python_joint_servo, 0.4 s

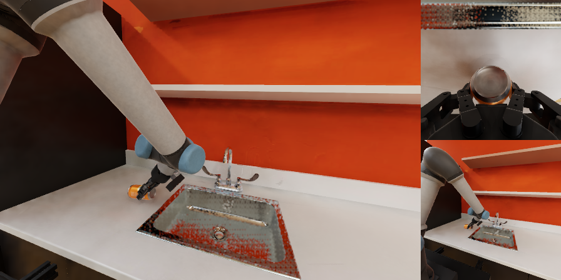R joints -204 -69 118 -122 -55 61, 515 77 47, 0 63 -78, -100 0 0, 53. Camera 19 -328 385, 95 26 -17, 27 -96 5
arm.servo_j([-3.552, -1.204, 2.064, -2.121, -0.958, 1.057])
arm.gripper.move(0.053)

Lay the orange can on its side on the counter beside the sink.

arm.servo_j([-3.587, -1.143, 2.060, -2.079, -0.879, 0.972])
arm.gripper.move(0.012)
